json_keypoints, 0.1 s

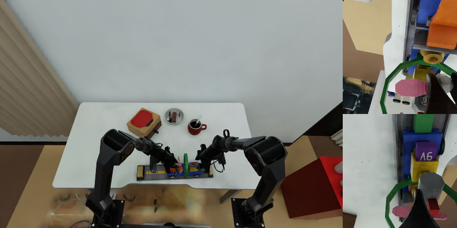R 218 -112 134, -4 34 -94, -100 -4 3, 43. L 223 7 103, -10 -57 -82, 98 6 -17, 18. Camera -110 18 1065, 57 1 -82, 0 -100 -1
{"right": {"points": [222.3, -153.7, 247.1, 249.5, -111.1, 133.7, 186.1, -113.7, 135.3]}, "left": {"points": [235.7, 74.7, 201.1, 242.0, 8.0, 99.7, 204.5, 5.6, 106.2]}}

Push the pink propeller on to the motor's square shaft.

{"right": {"points": [223.8, -148.2, 233.6, 253.5, -105.4, 120.9, 189.5, -108.7, 121.0]}, "left": {"points": [232.4, 71.6, 203.0, 227.7, 2.7, 104.4, 208.0, 1.8, 108.0]}}
